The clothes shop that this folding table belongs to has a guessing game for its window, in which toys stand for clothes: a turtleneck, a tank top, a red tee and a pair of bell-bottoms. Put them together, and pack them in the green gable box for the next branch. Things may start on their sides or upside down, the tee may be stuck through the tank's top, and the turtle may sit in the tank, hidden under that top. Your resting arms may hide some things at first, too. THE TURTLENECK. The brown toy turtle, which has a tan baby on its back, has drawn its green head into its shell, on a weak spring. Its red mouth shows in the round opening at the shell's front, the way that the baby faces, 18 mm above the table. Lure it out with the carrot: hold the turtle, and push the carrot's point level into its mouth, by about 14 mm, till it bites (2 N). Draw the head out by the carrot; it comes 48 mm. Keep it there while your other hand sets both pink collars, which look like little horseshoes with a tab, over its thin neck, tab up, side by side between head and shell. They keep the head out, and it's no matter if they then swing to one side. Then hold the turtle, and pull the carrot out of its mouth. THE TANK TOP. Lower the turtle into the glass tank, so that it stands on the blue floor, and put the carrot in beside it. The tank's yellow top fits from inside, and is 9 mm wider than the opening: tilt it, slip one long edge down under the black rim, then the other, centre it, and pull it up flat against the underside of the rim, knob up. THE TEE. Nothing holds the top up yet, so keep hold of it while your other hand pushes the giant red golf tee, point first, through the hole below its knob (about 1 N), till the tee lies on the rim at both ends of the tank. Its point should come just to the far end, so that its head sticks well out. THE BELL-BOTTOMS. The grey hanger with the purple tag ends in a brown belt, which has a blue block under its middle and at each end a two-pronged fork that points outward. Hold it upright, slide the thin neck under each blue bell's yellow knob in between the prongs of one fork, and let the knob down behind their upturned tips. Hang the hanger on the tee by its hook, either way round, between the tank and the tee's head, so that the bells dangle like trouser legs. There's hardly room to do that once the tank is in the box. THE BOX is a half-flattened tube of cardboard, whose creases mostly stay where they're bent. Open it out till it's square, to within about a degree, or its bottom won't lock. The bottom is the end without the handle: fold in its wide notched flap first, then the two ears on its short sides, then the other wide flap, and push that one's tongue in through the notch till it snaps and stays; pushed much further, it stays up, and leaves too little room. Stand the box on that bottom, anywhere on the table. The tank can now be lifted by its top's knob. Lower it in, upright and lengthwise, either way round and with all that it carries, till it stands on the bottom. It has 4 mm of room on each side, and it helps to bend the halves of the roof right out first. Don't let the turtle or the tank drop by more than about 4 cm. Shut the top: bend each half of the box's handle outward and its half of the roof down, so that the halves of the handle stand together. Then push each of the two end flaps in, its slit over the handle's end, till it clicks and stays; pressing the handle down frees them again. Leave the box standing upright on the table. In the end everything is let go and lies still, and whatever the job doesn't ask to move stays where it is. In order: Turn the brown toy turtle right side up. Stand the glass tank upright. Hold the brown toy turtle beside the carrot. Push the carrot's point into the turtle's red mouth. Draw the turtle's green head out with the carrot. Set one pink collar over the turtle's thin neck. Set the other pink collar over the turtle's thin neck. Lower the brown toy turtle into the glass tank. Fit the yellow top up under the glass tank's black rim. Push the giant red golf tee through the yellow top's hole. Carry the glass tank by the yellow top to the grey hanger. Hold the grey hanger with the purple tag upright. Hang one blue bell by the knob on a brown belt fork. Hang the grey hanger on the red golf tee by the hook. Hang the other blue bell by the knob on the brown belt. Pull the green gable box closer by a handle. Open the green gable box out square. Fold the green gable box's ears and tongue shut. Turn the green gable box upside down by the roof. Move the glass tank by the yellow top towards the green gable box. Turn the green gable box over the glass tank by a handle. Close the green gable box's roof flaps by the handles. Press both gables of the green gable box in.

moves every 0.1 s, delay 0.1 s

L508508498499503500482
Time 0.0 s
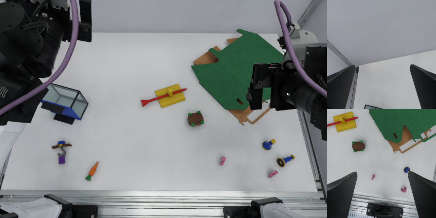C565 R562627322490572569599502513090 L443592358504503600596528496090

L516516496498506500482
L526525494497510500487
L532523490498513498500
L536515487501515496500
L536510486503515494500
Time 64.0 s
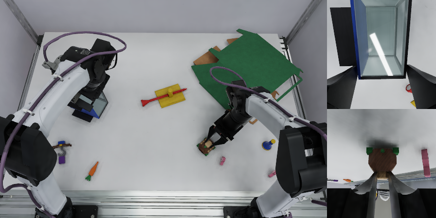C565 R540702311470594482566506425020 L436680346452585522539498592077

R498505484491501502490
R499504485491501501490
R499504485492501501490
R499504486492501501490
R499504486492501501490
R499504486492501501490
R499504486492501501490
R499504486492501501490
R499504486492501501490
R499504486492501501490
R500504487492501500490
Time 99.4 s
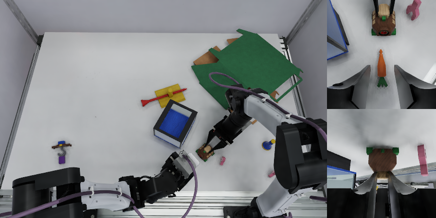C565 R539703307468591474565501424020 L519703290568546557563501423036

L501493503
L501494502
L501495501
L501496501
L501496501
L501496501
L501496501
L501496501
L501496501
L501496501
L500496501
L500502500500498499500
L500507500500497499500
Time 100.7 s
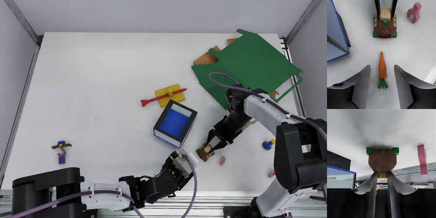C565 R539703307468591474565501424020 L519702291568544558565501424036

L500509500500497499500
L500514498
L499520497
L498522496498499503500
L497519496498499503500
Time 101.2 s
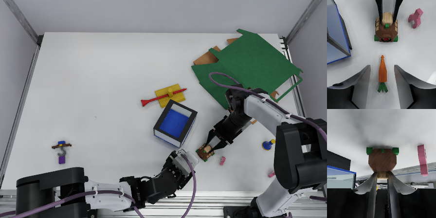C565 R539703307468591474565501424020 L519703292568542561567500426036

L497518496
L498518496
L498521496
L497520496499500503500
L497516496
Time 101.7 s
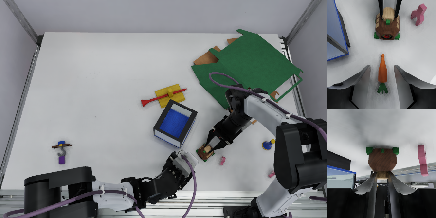C565 R539703307468591474565501424020 L519706292567542561568500426036

L497512496
L497512496
L497512496
L497513496499501503500
L497513496499501503500
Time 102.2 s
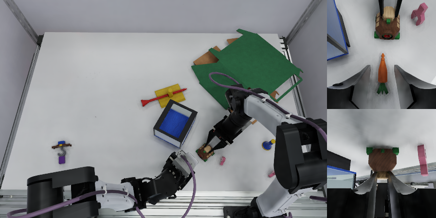C565 R539703307468591474565501424020 L520706292567541562568500426036

L496513496499501503500
L496514496499501503500
L496514496498501504500
L496514496498501504500
L497514496498501504500
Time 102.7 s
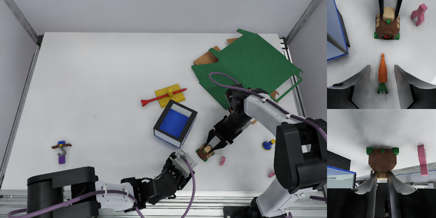C565 R539703307468591474565501424020 L520706292567541562568500426036

L497514496499501504500
L496517494498501505500
L495520494498501506500
L495522493497502506500
L496517495498501505500
L497511497499501503500
L498509497
L498509496
L498509496
L498509496
L497509496
L498509496
L498509497
L498509497
L497509497
L497509497
L498509497
L498509496
L497509497
L498509497
L498509497
L497509497
L498509497
L497509497
L498509497
L497509497
L497509497
L498509497
L497509497
L498509497
L498509497
L498509497
L498509497
L498509497
L498509497
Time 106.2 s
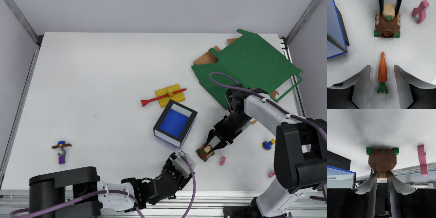C565 R539703307468591474565501424020 L519707292567542561568500426036

L498508497
L498505497
L499503498
L499502498
L499502498
L499502498
L499502498
L499502498
L499502498
L500502498
L500501499
hold
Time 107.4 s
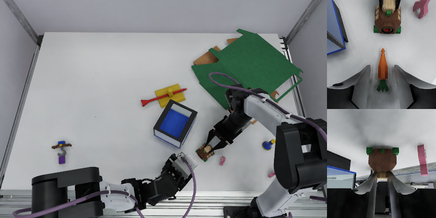C565 R539703307468591474565501424020 L519709291566543561567501426036

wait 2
L500501500499500500464
L500501500499500500464
L500501500499500500477
L500501500499500500485
L500501500500500500485
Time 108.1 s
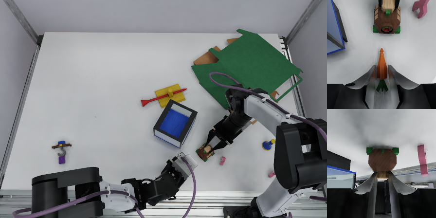C565 R539703307468591474565501424020 L519709291567544560567501426015

L500501500500500500485
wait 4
L506495500500502500490
L513490499499504500490
L515492501499504501490
L517494503499503502490
L513495504
L511497506
L510497507
L512495509
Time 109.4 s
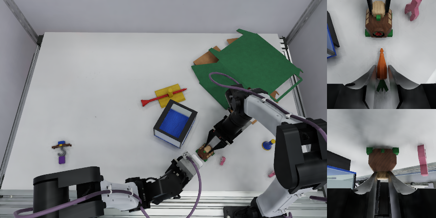C565 R539703307468591474565501424020 L523709290568546557564500423015

L509492510502499499490
L504491510503498499490
L503491509503499499490
L503491508503499499490
L503491508502499499490
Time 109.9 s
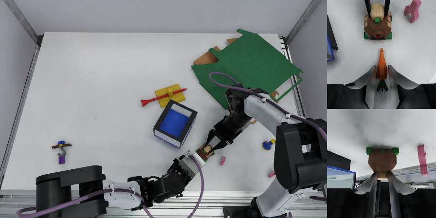C565 R539703307468591474565501424020 L524709291568546557564500423015

L503491508
L503491508502498498490
L503491508
L503491507
L503491507
L503491507
L503491507
L503491507
L503491507
L504491506
L504491505
L505492503
L505492502
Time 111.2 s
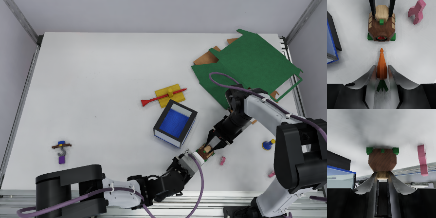C565 R539703307468591474565501424020 L523709292567546558565501424015

L505492502
L505492502
L505492502
L505492502
L504493502
L503495501
L501496500
L501497500
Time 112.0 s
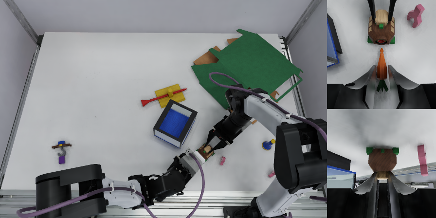C565 R539703307468591474565501424020 L524707293568544559566500424015

L501497500
L501497500
L501497500
L501497500
L501497500
L501497500
L501497500
L501497500
L501498500
L501497500
L501497500
L501498500
L501498500
L501498500
L501497500
L501498500
L501498500
L501498500
L501498500
L500498500
L500498500
L500498500
L500498500
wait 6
L502501502
L504501504
L506501505
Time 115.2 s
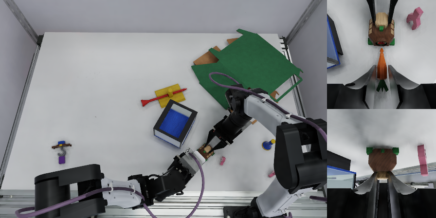C565 R539703307468591474565501424020 L525706294568543559566500425015

L508502506
L508505505
L507509504499502503490
L509508506499502503490
L511508508
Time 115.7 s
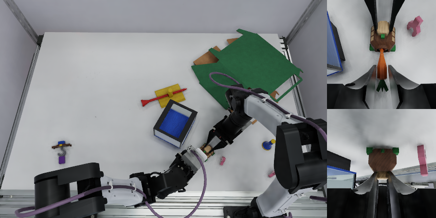C565 R539703307468591474564501424020 L526705295568543560566501425015

L510508507
R498500500 L511508507
R497500499 L512507508
R497500499 L511506508
R497500499 L509504507
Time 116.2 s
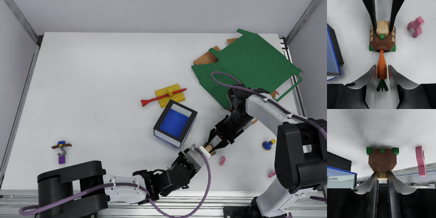C565 R540703308468591474564501423020 L528706297568545558565501424015

R497500499 L506502505
R497500499 L505502505
R497500499 L505502505
R497500499 L505502505
R497500499 L505502505
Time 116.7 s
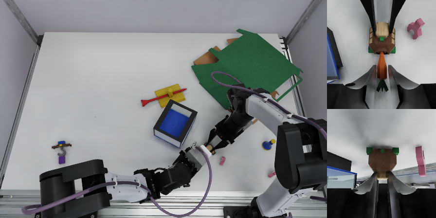C565 R540703308468591474564501423020 L529706297568545558564501424015

R497500499 L505502504
R497500499 L504502504
R497500499 L503502503
R497500499 L501502502
R497500499 L501502502
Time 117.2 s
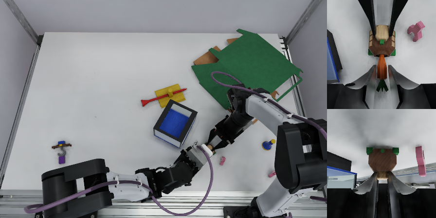C565 R540703308468591474564501423020 L530706298568545558565501424015

R497500499 L501502501
R497500499 L501502501
R497500499 L501502501
R497500499 L501502501
R497500499 L501502501
R497500499 L501502501
R497500499 L500502501
R497500499
R497500499
R497500499
R497500499
R497500499 L494499497500498499490
R497500499 L489497493501497497490
R497500499 L485497490501497498490
R497500499 L481498487501498498490
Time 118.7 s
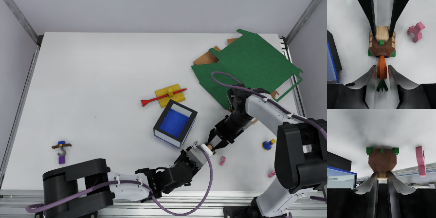C565 R540703307468591474564501423020 L529707297569543559565500424015

L478498487
L477498486
L479498488
L481498489
L482498490
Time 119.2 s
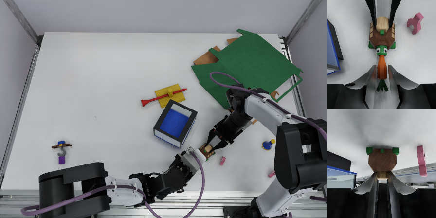C565 R540703307468591474564501424020 L526707294569541559565500424015

L482498489
L483498490
L486500492498499502490
L489501494498500503490
L490501494498500503490
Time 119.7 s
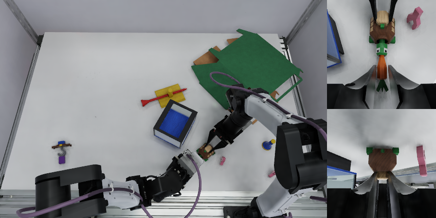C565 R540703307468591474564501424020 L524707293569541560565500424015

L491501494498500503490
L491501493498500503490
L491501493498500503490
L491501493498500503490
L491501494498500503490
L490501494498500503490
L491501495499500503490
L491501495
L492501495
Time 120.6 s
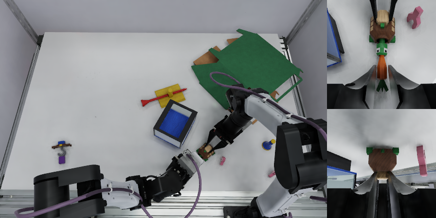C565 R540703307468591474564501424020 L523706293568542559565500424015

L492502495
L492502495
L492501496
L492501496
L492501496
L492501495
L492501495
L492502496
L493502496
L493502497
L493502497
L493502496
L493502496
L493501497
L493502497
L493502496
L493502496
L493502497
R500500500500500500522 L493502497
R500500500500500500522 L493502496
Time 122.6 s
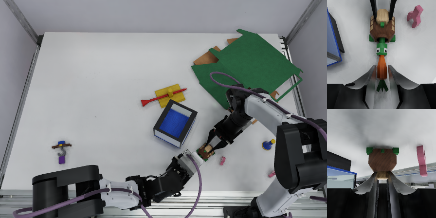C565 R540703307468591474565500424029 L523706293568543559566501424015

R500500500500500500521 L493502496
R500497501 L493502496
R500495501 L493503495
R500495502 L494504495
R500495502 L493504495
R500495502 L493504495
R500495501 L493504495
R500495502 L493505495
R500495502 L493505495
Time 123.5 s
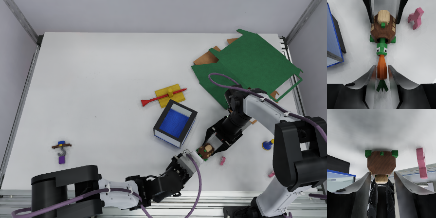C565 R539704307469591473565499424041 L523706293568542560566501425015

R500495502 L495504495
R500495502 L496504495
R500495502 L496504495
R500495501 L496504496
R500495501 L496504496
R500495501 L496504495
R500495501 L496504495
R500495501 L496504495
R500496501 L496504495
R501498501 L496504495
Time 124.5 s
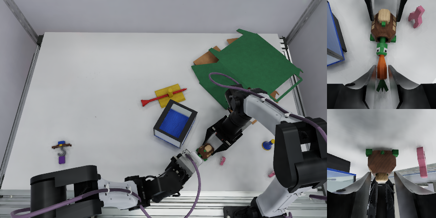C565 R539703307469591474565501424041 L522706293568542560566501425015

R501499500 L496504496
L497503497
L498503498
L499503498
L499503498
L499503498
L499503498
L499503498
L499503498
L499503498
L499502498
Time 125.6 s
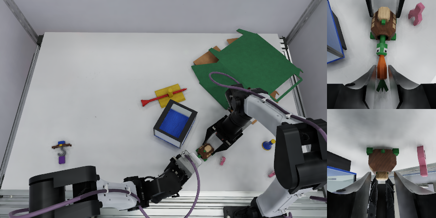C565 R539703307469591474565501424041 L521706292568543560566501425015

L499502499
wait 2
R500491500 L498501498
R500481500 L497501498
R503468499501498500500 L496501497
R506459498501496500500 L496501497
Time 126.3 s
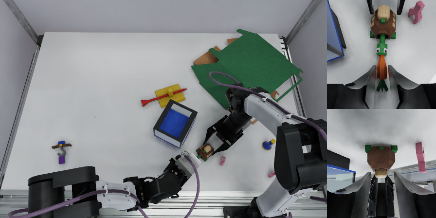C565 R539700307469591473565500424041 L521706291568544559566501425015

R515467492501488500500 L496501496
R524480486500481499500 L496501496
R532493480499476499500 L497501496
R535498479499472499500 L497501497
R535498481500470499500 L498501498
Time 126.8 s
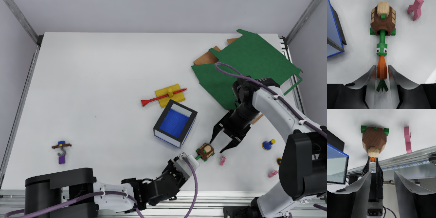C565 R546691304473592470577502436041 L520706290568544559565501424015

R535499483501469499500 L498501499
R536499484501469499500
R537500484501469499500
R538499484501469499500
R538499483501469499500
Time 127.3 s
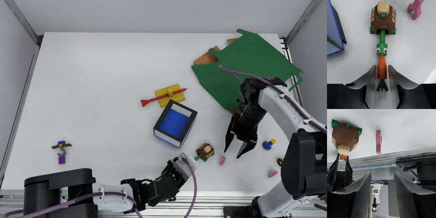C565 R559691299486593465595502468041 L519706290568544559566501424015

R538498482501468499500
R538499480500468499500
R538500477499468499500
R538502476498469498500
R538502476498469498500
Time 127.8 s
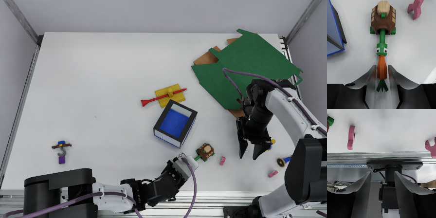C565 R571690295498594466600502501041 L519706290568544559566501424015

R538502478498469498500
R539502480498469498500
R539503481499469498500
R539504483499468498500
R537504485500469498500
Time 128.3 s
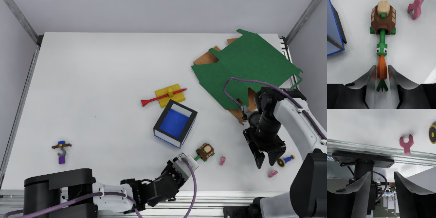C565 R582689289509594467595501531041 L519706290568544559566501424015

R528505491500476499500
R525507493500479499500
R522509495499481499500
R521510494499483498500
R516512496500487498500
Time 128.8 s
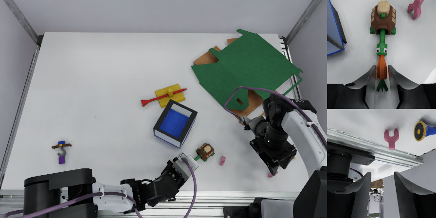C565 R590689285516594471585501552041 L519706290568544559566501424015

R511514498500491498500
R507516499500494499500
R506516500500496499500
R505517500500497499500
R505516499
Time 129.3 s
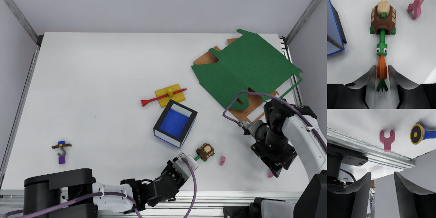C565 R592691285518595473582500558041 L519706290568544559566501424015

R504514499
R504511498
R504509498
R504509497498498499500
R504509497497498499500
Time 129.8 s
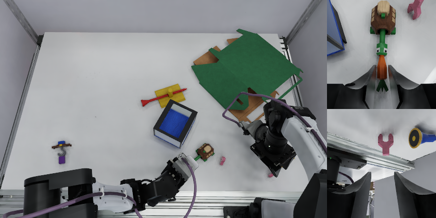C565 R592693286518595475582500558041 L519706290568544559566501424015

R504509497497498499500
R504509496497499499500
R503509496497499499500
R503509496497499499500
R503509496497499499500
R503509496497499499500
R503509497497499499500
R503508497
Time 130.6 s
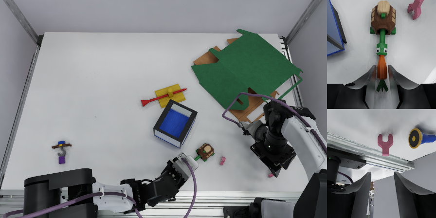C565 R593694285519595474581500558041 L519706290568544559566501424015

R503505499
R502503499
R502503499
R501503499
R501502499
R501502499
R501502498
R501502498
R501502498
R501502498
R501502499
R501502499
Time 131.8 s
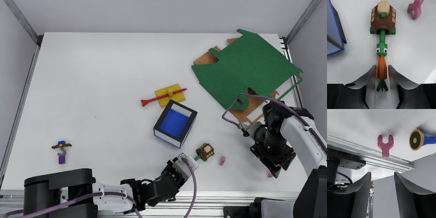C565 R593694285519594473581500559041 L519706290568544559566501424015

R501502500
hold
R501509502500499500500
R502515505500498500500
R502515505
R502516506
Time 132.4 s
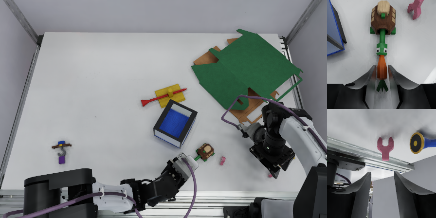C565 R593697285520594472580501560041 L519706290568544559566501424015

R502514506
R501514504
R501512503
R501510503
R501510503
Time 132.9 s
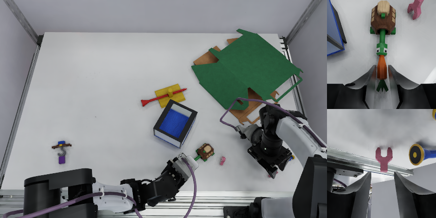C565 R593702286520594473580501560041 L519706290568544559566501424015

R501511503
R501512502
R501509502
R501505502
R501503502
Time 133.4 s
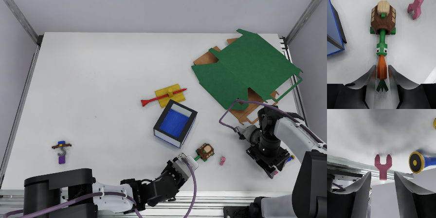C565 R594705287520594473580501560041 L519706290568544559566501424015

hold
hold
hold
hold
hold
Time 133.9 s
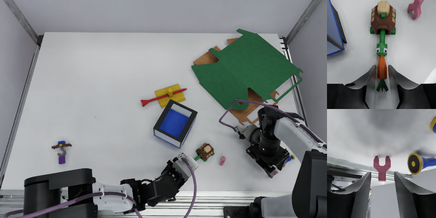C565 R594705287520594473580500560041 L519706290568544559566501424015

hold
hold
hold
hold
R500499500500499500460
R500499499500499500460
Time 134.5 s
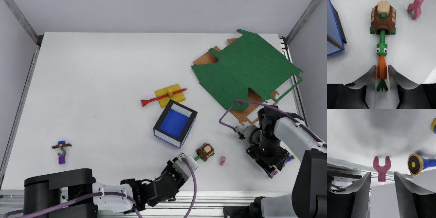C565 R594705287520594473580500560020 L519706290568544559566501424015

R499500499500499500471
R499500500500500500489
R499499500500500500489
R499499500500500500489
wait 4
R499489500
R499479500
R493468501501505500490
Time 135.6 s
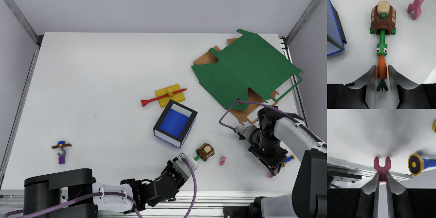C565 R594705286520594472580501561011 L519706290568544559566501424015

R487458505503509500490
R476462509505517500490
R466471507504522501490
R458480503503527502490
R455484502503530502490
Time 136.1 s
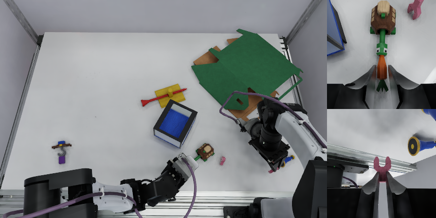C565 R588695289518595473587497549011 L519706290568544559566501424015

R454486504503532502490
R454486505503533502490
R454486506503534503490
R453485507503534503490
R453485507503533503490
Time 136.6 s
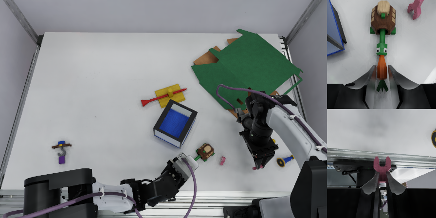C565 R572691290509596473599495515011 L519706290568544559566501424015

R452485507503533503490
R452485508503533503490
R452485508503533503490
R452486510502533503490
R452488510501533504490
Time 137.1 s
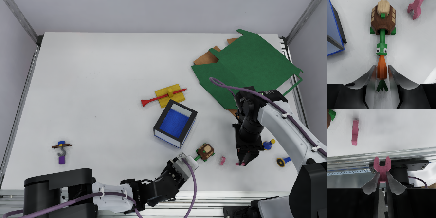C565 R559689292501597475599495485011 L519706290568544559566501424015

R452490511500534505490
R452493512499534506490
R451496515498533507490
R450498519499532508490
R451499521499531509490
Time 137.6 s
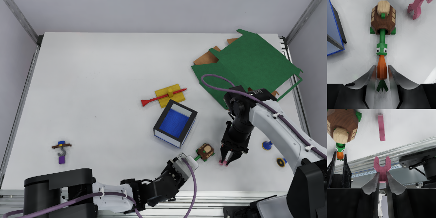C565 R544690294490596473586495449011 L519706290568544559566501424015

R454499521500529509490
R461497519500524508490
R467500516500519507490
R472503513500515507490
R476504511500513506490
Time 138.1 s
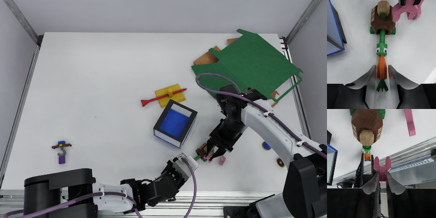C565 R535691298481595476573497432011 L519706290568544559566501424015

R481503508500510506490
R485505504499507505490
R488506502499504504490
R490508501499503504490
R490508500499502504490
